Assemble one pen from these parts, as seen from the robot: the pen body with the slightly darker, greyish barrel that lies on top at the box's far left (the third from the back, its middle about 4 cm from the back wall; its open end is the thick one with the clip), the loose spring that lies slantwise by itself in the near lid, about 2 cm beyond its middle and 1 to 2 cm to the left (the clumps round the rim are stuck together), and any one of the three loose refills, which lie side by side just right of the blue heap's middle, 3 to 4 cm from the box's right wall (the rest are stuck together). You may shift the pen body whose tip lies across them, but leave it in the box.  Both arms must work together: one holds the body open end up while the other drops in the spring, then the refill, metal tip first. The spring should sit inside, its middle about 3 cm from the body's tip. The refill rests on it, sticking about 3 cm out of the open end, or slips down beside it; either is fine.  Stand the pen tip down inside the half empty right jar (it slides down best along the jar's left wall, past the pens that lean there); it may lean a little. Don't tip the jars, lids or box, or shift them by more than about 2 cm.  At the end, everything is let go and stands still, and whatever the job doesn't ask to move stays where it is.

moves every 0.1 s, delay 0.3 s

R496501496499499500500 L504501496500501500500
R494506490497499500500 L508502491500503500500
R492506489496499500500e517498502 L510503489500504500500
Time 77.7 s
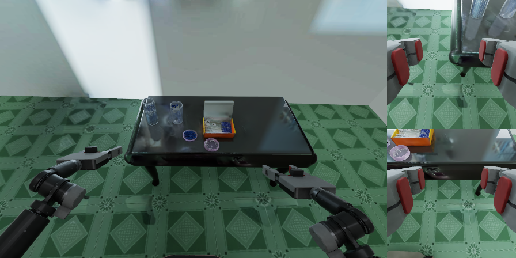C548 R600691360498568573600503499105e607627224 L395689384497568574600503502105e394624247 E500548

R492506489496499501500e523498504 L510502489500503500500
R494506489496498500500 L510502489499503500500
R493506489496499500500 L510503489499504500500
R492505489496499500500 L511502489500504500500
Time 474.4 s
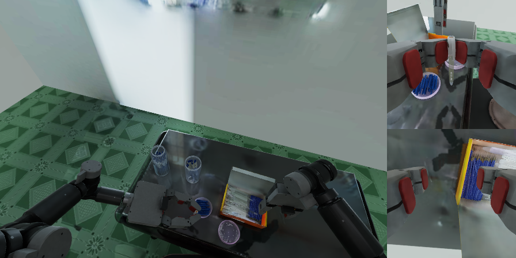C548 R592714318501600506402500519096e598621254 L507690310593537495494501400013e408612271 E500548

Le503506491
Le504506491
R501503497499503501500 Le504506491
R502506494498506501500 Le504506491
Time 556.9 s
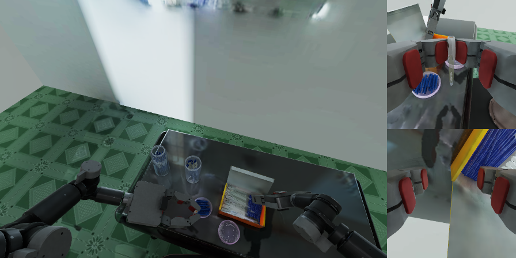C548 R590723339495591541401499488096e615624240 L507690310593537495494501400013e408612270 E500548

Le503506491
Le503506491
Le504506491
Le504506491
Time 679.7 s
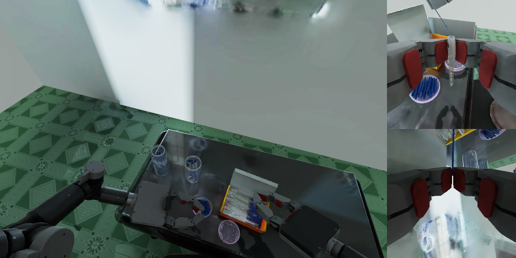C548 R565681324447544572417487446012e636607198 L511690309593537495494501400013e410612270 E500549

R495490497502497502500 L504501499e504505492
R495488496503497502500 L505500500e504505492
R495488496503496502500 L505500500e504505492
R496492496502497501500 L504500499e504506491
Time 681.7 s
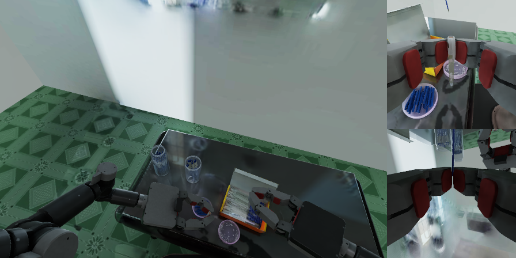C548 R552658316424518562436488424012e654597215 L521691308592538495494501400014e413611272 E500548

R490493496503496503500 L506501500e503502497
R490492496504496503500 L506500499e503501498
R490493496504496502500 L506500499e503501498
R489494496504495503500 L507500500e503501499
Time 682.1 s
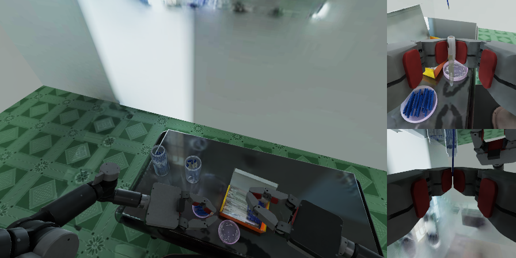C548 R549655315420514559440489421012e655598219 L523691308592538495495500400014e414610272 E500548

R489494497503495503500 L507500500
R489494497504495503500 L507500499
R491496497503496503500 L505500500e502501499
R489497498503496502500 L505500500e502501498
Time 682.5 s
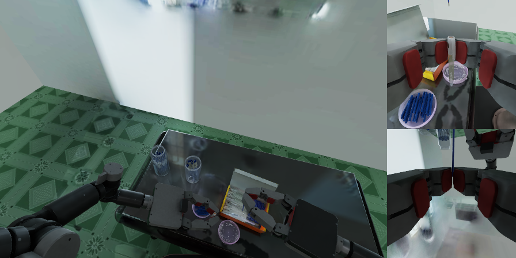C548 R544652313415507553447492416012e654600224 L526691308592538495495501400014e415609273 E500548

R488496497504496503500 L506501499
R488496497504496503500 L506501500
R491497498502497502500 L505501499
R492498498502497502500 L502501500
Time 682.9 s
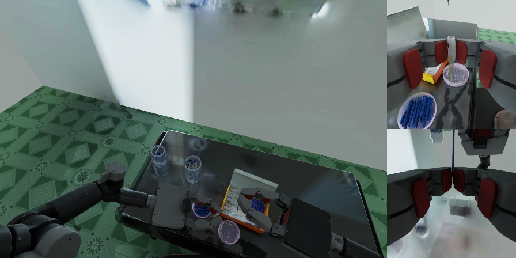C548 R540650312412501548452494413012e652603228 L528690308592538495495501400014e416608274 E500548

R491499498503497502500 L501501500
R491499499503497502500
R492499499502497502500 L501500501
R494499499501498501500
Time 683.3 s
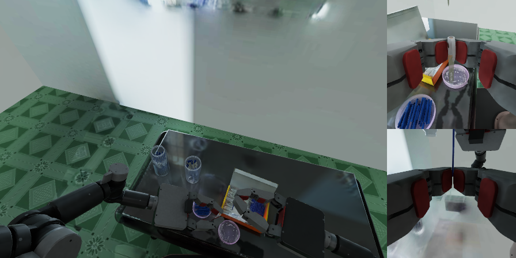C548 R535649310410495543457497410012e648607233 L529691308592538496495501400014e417608275 E500548

R494499499502498501500
R494499499502498501500
R494500499501498501500
R495500499501498501500e491507499
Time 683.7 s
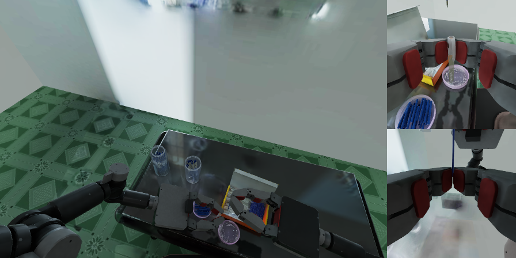C548 R532649310408492539461498408012e645609236 L530691307592538496495501400014e417608275 E500548

R496500500e491507498
R496500500501500501500
R496500499501499501500
R497500499
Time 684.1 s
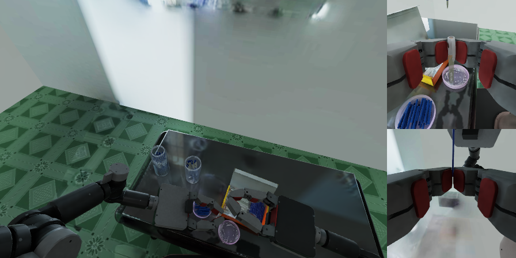C548 R525651311407490536463500407012e638614239 L524693309592538496495501400014e412611276 E500548

R497500500501499501500
R497500499
R497500500501499501500
R498500500
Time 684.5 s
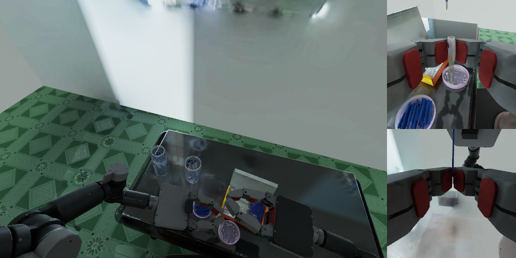C548 R524651310407489535465500406012e636615240 L524693309592538496495501400014e412611276 E500548

R497500500
R497500499501499500500
R498500499
R498500500e493505499
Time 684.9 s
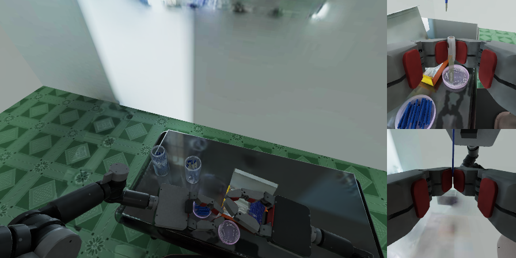C548 R523652310407488534465500406012e634616241 L524693309592538496495501400014e412611276 E500548

R497500500501499501500e492506499
R497500500
R498501500
hold
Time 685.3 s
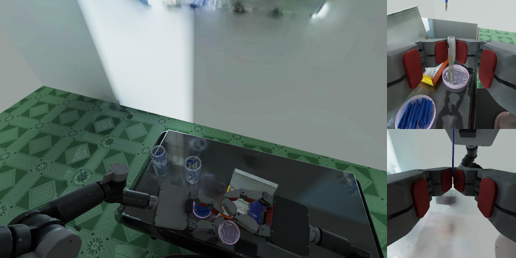C548 R522651310406487533467502406012e633617241 L524693309592538496495501400014e412611276 E500548

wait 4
R500503499 L500500500500500500500
R501505499
R502504499
R502504499
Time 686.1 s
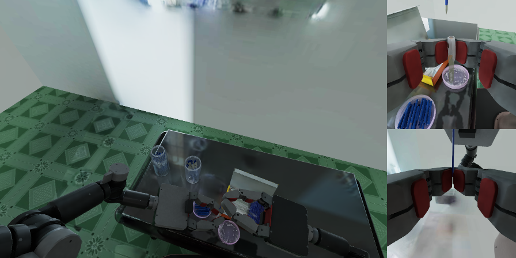C548 R521652310406486532467502406012e631618241 L524693309592538496495501400014e412611276 E500548

R502504499
R502504499
R501503499
hold
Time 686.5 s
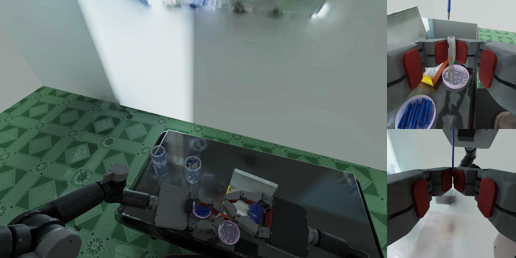C548 R522654309406486532467501406012e630619242 L524693309592538496495501400014e412611276 E500548

R500502500
R500503500e493503503
R500502500
R500502500
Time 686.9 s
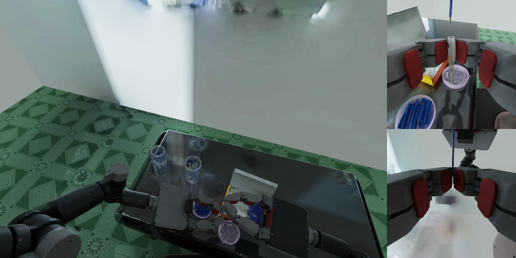C548 R522655309406486532467502406012e629619242 L524693309592538496495501400014e412611276 E500548

R500502500
R500502500
Re494502503
R500502500e494502503
